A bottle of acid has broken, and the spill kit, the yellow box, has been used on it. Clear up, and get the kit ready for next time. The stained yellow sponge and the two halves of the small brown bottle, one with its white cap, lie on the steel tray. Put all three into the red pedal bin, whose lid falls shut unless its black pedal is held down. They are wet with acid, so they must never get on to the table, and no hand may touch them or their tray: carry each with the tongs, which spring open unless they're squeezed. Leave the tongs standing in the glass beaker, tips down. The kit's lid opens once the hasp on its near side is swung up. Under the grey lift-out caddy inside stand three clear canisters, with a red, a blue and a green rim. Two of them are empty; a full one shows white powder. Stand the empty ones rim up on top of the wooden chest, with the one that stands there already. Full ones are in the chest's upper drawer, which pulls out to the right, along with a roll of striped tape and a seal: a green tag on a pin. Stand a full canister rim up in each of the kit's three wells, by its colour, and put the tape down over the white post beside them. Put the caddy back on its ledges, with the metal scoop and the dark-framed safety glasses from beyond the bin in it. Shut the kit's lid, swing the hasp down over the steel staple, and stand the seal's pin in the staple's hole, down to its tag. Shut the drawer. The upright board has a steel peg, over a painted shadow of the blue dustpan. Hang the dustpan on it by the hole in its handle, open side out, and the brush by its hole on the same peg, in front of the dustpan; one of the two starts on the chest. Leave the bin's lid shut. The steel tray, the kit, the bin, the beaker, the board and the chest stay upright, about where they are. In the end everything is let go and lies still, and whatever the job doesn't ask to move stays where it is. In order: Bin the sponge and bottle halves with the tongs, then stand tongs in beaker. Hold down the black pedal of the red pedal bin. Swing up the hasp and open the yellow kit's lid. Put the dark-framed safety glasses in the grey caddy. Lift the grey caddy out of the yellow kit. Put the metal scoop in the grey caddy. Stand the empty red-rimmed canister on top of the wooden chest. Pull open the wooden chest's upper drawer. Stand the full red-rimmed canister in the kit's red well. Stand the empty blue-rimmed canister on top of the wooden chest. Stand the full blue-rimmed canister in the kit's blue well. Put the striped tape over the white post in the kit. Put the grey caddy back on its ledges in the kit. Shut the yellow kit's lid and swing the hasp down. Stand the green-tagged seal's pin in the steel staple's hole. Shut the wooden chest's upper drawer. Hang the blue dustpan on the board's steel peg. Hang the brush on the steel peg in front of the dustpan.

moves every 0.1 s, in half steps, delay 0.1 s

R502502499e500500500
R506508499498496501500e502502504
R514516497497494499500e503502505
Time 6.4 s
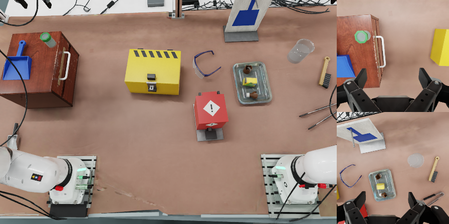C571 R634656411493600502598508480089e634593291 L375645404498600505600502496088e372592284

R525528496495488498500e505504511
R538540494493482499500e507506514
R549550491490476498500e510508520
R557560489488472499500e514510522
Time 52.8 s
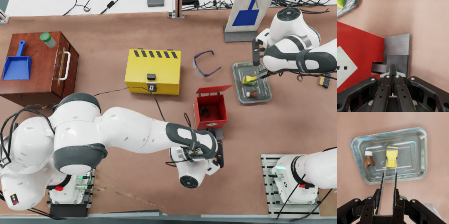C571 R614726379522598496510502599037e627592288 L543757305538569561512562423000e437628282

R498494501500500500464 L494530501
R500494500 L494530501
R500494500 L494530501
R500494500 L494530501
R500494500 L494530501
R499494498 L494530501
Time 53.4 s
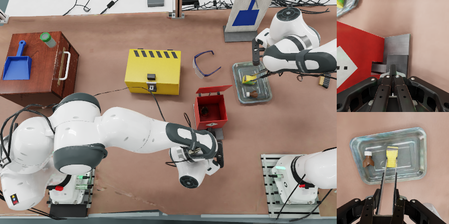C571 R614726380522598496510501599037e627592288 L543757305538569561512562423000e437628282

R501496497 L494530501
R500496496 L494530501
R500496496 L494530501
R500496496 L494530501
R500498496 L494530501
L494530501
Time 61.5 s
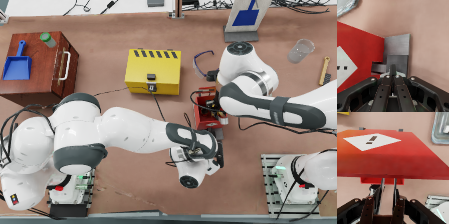C571 R546711319501598478600501508037e622589260 L543757305538569561512562423000e437628282

R503498496 L494530501
R503498496 L494530501
R503498496 L493530499
R503498496 L494530501
R503498496 L494530501
R503498496 L494530501
R503498496 L493530499
L494530501
L494530501
L494530501
L494530501
L494530501
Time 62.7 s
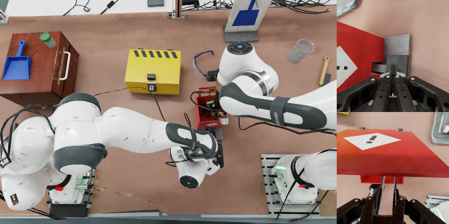C571 R546710319501598478600501508037e622589260 L543757305538569561512562423000e437628282

L494530501
L493530499
L494530501
R500502500500500500514 L494530501
R500502500500500500513 L493530499
R500502500500500500513 L494530501
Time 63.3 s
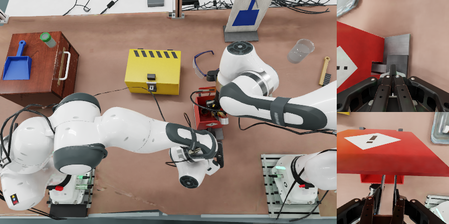C571 R546710319501598478600501508043e622589260 L543757305538569561512562423000e437628282

R500502500500500500507 L494530501
L494530501
L493530499
L493530499
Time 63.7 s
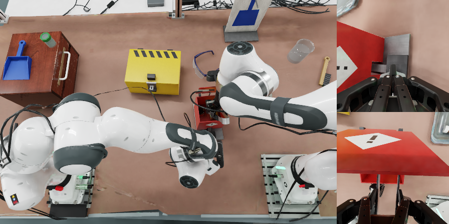C571 R546710319501598478600501508050e622589259 L543757305538569561512562423000e437628282

L494530501
L494530501
L494530501
L493530499
R501474493 L493530499
R501446488 L494530501
R500402478498500501500 L494530501
R499362471 L493530499
R508352471497496504500 L493530499
R521358471498492505500 L494530501
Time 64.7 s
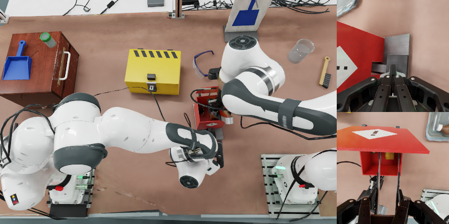C571 R548696315503597478600498509050e626590251 L543757305538569561512562423000e437628282

R547398483498482505500 L494530501
R568434493497472508500 L493530499
R575464502496468506500 L494530501
R586484510498464505500 L494530501
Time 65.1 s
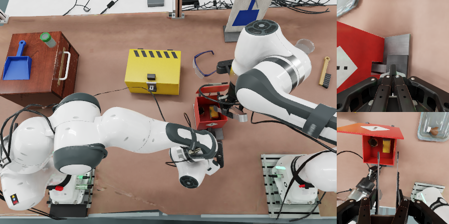C571 R556682313504597478598500518050e631591242 L543757305538569561512562423000e437628282

R592494514499462503500 L494530501
R597498514499460503500 L493530499
R596498521499458503500 L493530499
R595500528502454504500 L494530501
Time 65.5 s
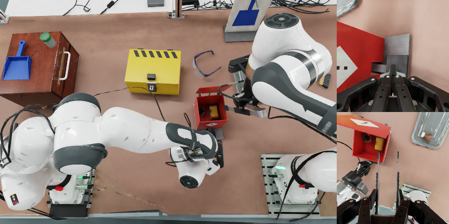C571 R570682316508597478594500535050e634592238 L543757305538569561512562423000e437628282

R584500529502458504500 L494530501
R579506536499456503500 L493530499
R575508547499456503500 L494530501
R565510548499458503500 L494530501
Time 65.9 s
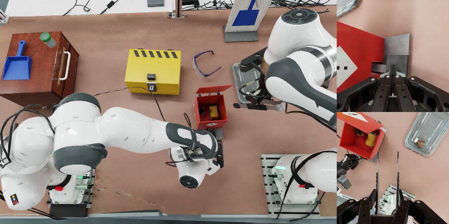C571 R581682321511597481586500551050e636593236 L543757305538569561512562423000e437628282

R563514558499458503500 L494530501
R562518565499456503500 L494530501
R555520564499458503500 L493530499
R556522570499458503500 L493530499
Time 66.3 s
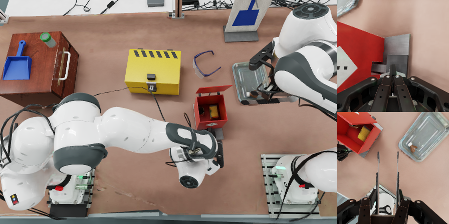C571 R593683329515598484573500568050e638593237 L543757305538569561512562423000e437628282

R558524576496456502500 L494530501
R555524573496458502500 L494530501
R558524576496458500500 L493530499
R562524578496458500500 L493530499
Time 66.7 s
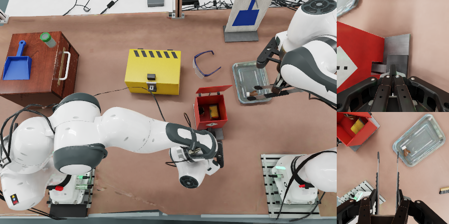C571 R602685338517598488558500581050e639592240 L543757305538569561512562423000e437628282

R558522574497460499500 L494530501
R560528575496458500500 L494530501
R561532577496458500500 L494530501
R556532570496462500500 L493530499
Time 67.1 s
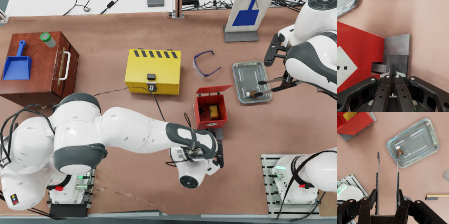C571 R611688347520598491541500591050e638590245 L543757305538569561512562423000e437628282

R550550564497466499500 L493530499
R544560556497470499500 L494530501
R532556542497478499500 L494530501
R524558530496484500500 L494530501
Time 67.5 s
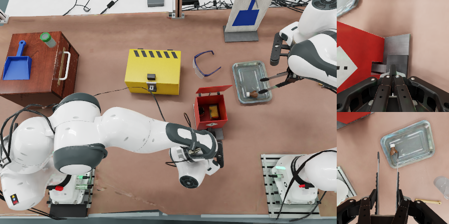C571 R617694354520598494529500596050e638589249 L543757305538569561512562423000e437628282

R520554526497486499500 L493530499
R516546523497488499500 L493530499
R514542520497490499500 L494530501
R513538516497492499500 L494530501
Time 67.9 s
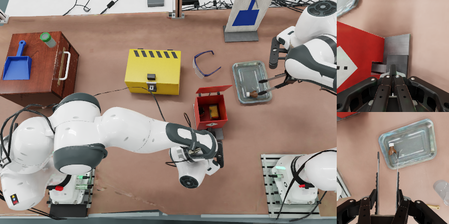C571 R618700356521598494525501597050e637589253 L543757305538569561512562423000e437628282

R513536516497494499500 L494530501
R513534516498494501500 L493530499
R512532514 L493530499
R512528514 L494530501
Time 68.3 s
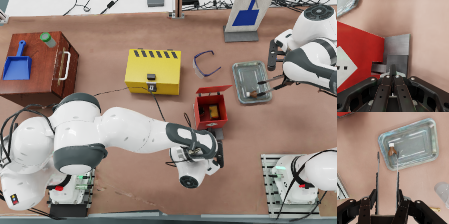C571 R618704356520598494525501597050e636589255 L543757305538569561512562423000e437628282

R512528514 L494530501
R512526514 L493530499
R512522514 L493530499
R513518513 L494530501
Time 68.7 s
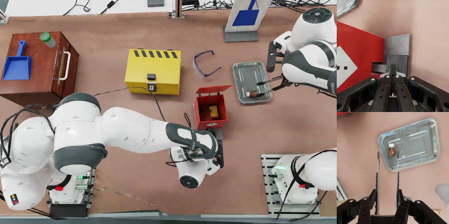C571 R618706356520598494524501597050e636589256 L543757305538569561512562423000e437628282

R513514513 L494530501
R512512514 L493530499
R512512514 L493530499
R512512514 L494530501
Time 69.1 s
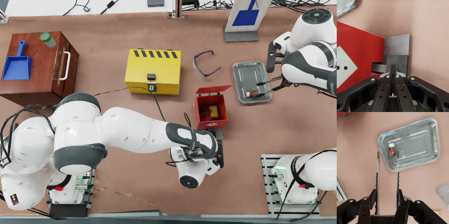C571 R618707356520598494524501597050e636588257 L543757305538569561512562423000e437628282

R511512512 L494530501
R506508508 L494530501
R501504506 L493530499
R497498504 L493530499
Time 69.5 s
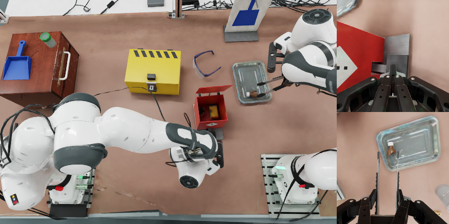C571 R620709357520598494523502597050e635588258 L543757305538569561512562423000e437628282

R497494504 L494530501
R497492504 L494530501
R497494504 L493530499
R498496501 L493530499
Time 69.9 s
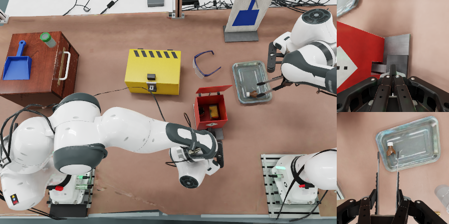C571 R619708358520598494522501598050e635588258 L543757305538569561512562423000e437628282

L494530501
L494530501
R503500496 L493530499
R503500496 L493530499
L494530501
L494530501
L493530499
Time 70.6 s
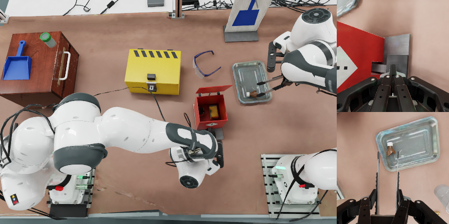C571 R620708358520598494522501597050e635588258 L543757305538569561512562423000e437628282

L493530499
L494530501
R497512508503492496500 L494530501
R496526515504486496500 L493530499
R494544519507482496500 L493530499
R492560520507480496500 L494530501
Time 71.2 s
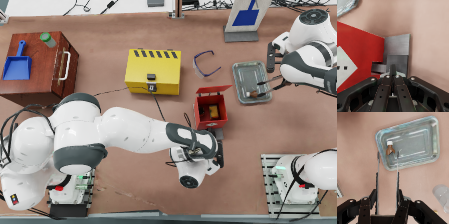C571 R620709359523597496518500598050e634588260 L543757305538569561512562423000e437628282

R494568510506486499500 L494530501
R496566502504490500500 L493530499
R499550498503494501500 L493530499
R500540496 L494530501
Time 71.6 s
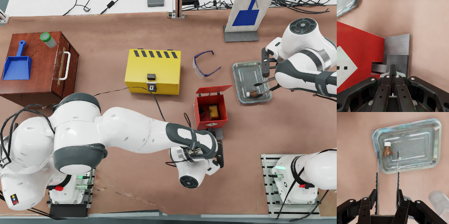C571 R619718361525597499511499599050e633588265 L543757305538569561512562423000e437628282

R498532496 L494530501
R497528495 L493530499
R499528494 L493530499
R498528492 L494530501
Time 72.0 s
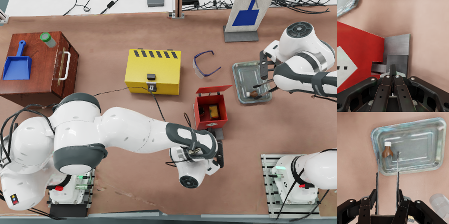C571 R619721361525597498510499600050e632588268 L543757305538569561512562423000e437628282

R498524492505504502500 L494530501
R498524492505504502500 L493530499
R498524492505504502500 L493530499
R498520492505502502500 L494530501
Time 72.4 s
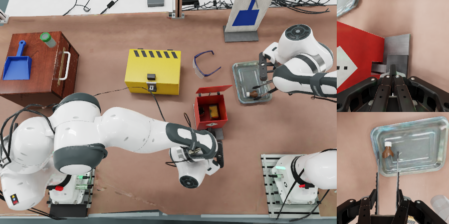C571 R619723361525597499510499600050e632588270 L543757305538569561512562423000e437628282

R498516492 L493530499
R496512493505504502500 L493530499
R496510493504504503500 L494530501
R496510493504504503500 L494530501
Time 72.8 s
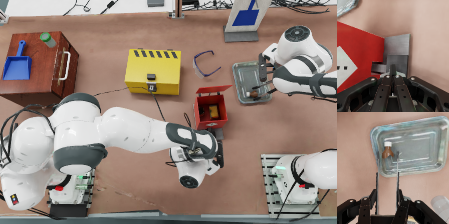C571 R619724361525597499510499599050e631588270 L543757305538569561512562423000e437628282

R498508492 L494530501
R499506494503502501460 L493530499
R502502495503500501460 L493530499
R501500497500500500460 L494530501
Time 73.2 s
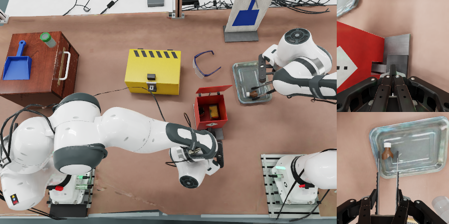C571 R619726360524597500511497599042e631588270 L543757305538569561512562423000e437628282

R499496498500500500460 L494530501
R499496498500500500460 L493530499
R499496498500500500460 L493530499
L494530501
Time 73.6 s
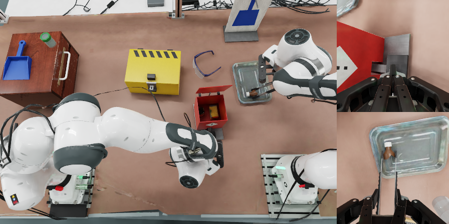C571 R619726360524597500511497599042e631588270 L543757305538569561512562423000e437628282

L494530501
L493530499
L493530499
L493530499
L493530499
L494530501
L493530499
L494530501
L494530501
L493530499
L493530499
L493530499
L494530501
L494530501
R499474498 L493530499
R499446498 L493530499
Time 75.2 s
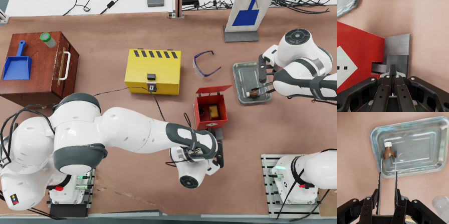C571 R619725360525597500511497599042e632588268 L543757305538569561512562423000e437628282

R495404494501506502490 L494530501
R488368490502510504490 L494530501
R479346477502518504490 L493530499
R472340467502522504490 L493530499
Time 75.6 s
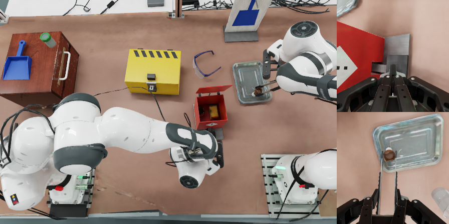C571 R620713358526597498517497599042e634588260 L543757305538569561512562423000e437628282

R456354453502534504490 L494530501
R443372444502542504490 L494530501
R430410441502544504490 L493530499
R425442444499544503490 L493530499
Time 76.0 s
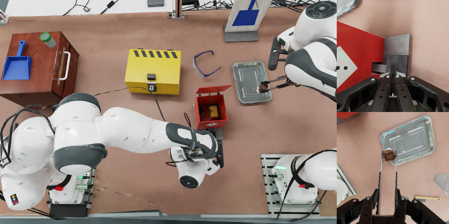C571 R614689348524597494537496593042e637591244 L543757305538569561512562423000e437628282

R434468457499536503490 L494530501
R432478458499536503490 L494530501
R427480458497538504490 L493530499
R431480461498536505490 L493530499
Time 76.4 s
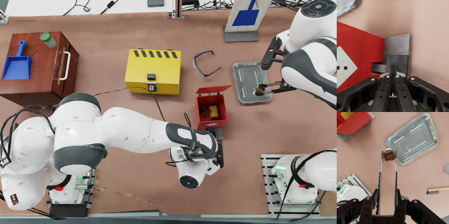C571 R605686338523597490555496583042e637592239 L543757305538569561512562423000e437628282

R427478458500536504490 L493530499
R426476455500538504490 L494530501
R430476459500534504490 L494530501
R428474456502536504490 L493530499
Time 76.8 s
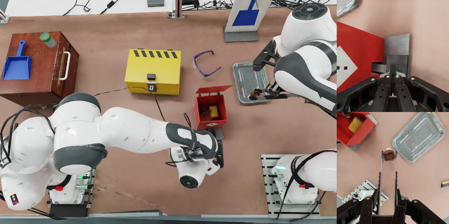C571 R596684330521597485570496571042e636593237 L543757305538569561512562423000e437628282

R425474453500538504490 L493530499
R430474459500534504490 L494530501
R424476460500534504490 L493530499
R416476462500536504490 L493530499
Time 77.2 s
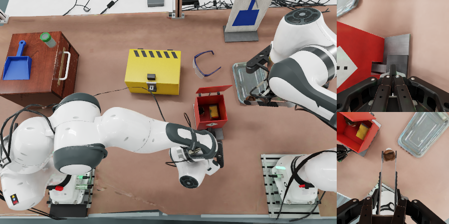C571 R587682322518597482582495557042e636593234 L543757305538569561512562423000e437628282

R418478465499534503490 L494530501
R410480472499534503490 L493530499
R402482478497534504490 L493530499
R393486483497534504490 L493530499
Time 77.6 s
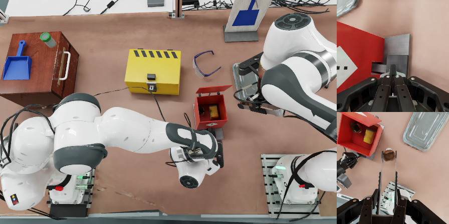C571 R578680316515597481590494543042e635594233 L543757305538569561512562423000e437628282

R414488494496524504490 L494530501
R410494503494522505490 L493530499
R399496508492524506490 L493530499
R385498511492528506490 L494530501
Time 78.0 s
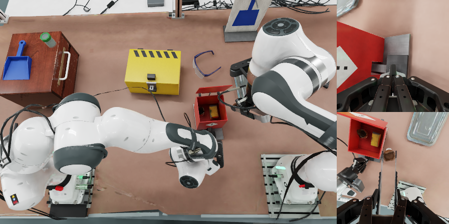C571 R566679311512597480596494528042e633593234 L543757305538569561512562423000e437628282

R398500516492524506490 L494530501
R394504520492524506490 L493530499
R389506520492526506490 L493530499
R392506521492526506490 L493530499
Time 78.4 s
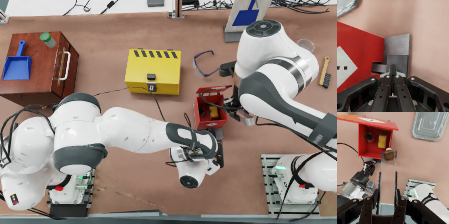C571 R555679309510597479598494516042e629592240 L543757305538569561512562423000e437628282

R399528522492522506490 L493530499
R408548526492518506490 L493530499
R428568530493514508490 L493530499
R444576531493508508490 L493530499
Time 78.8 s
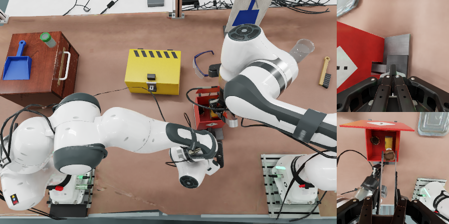C571 R546684309508597478599493508042e626590246 L543757305538569561512562423000e437628282

R461560529493506508490 L493530499
R471556526494504505490 L493530499
R474550524496504506490 L493530499
R476542523498504505490 L493530499
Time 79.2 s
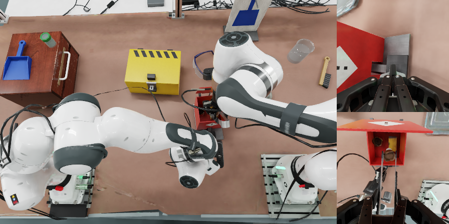C571 R542693311507597476600494506042e624589252 L543757305538569561512562423000e437628282

R478540522 L493530499
R480536522 L494530501
R478534522 L493530499
R478532522 L493530499
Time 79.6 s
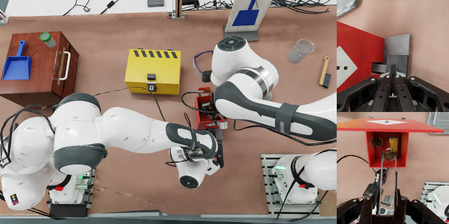C571 R542697311506597476600495506042e623589254 L543757305538569561512562423000e437628282

R479530524500502504490 L493530499
R480528523 L493530499
R480526523 L493530499
R480526523 L494530501
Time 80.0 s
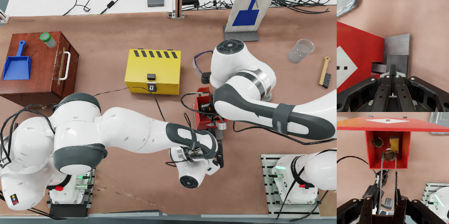C571 R541700311506597476600495505042e622589256 L543757305538569561512562423000e437628282

R482522522 L493530499
R483518524 L493530499
R483516524 L493530499
R485516523 L493530499
